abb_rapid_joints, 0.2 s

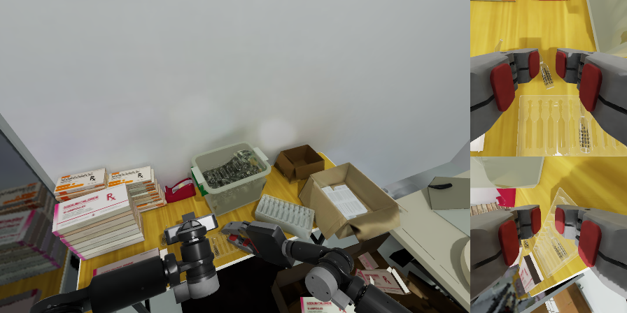R joints -87 104 -131 71 10 -30 -114, 517 21 38, 49 66 -57, -33 -47 -82, 29. L joints -109 -122 151 -46 33 81 -93, 546 162 50, 55 19 -82, 35 -94 1, 30. Torso joints 88. Base. Camera 79 -2 814, 75 0 -66, 1 -100 1
T_ROB_R: MoveAbsJ [-86.5,103.9,-130.9,71.3,9.6,-29.7,-113.9], vmax, fine, tool0;
T_ROB_R: g_MoveTo 29.2;
T_ROB_L: MoveAbsJ [-108.8,-121.7,151.4,-46.1,33.2,80.6,-93.3], vmax, fine, tool0;
T_ROB_L: g_MoveTo 29.5;
Set_torso [87.9];
Set_base [0.0,0.0,0.0];

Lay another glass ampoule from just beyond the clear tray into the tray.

T_ROB_R: g_MoveTo 30.3;
T_ROB_L: MoveAbsJ [-108.8,-121.7,151.4,-45.4,33.2,80.1,-93.7], vmax, fine, tool0;
T_ROB_L: g_MoveTo 29.1;
Set_base [-0.2,0.1,0.0];
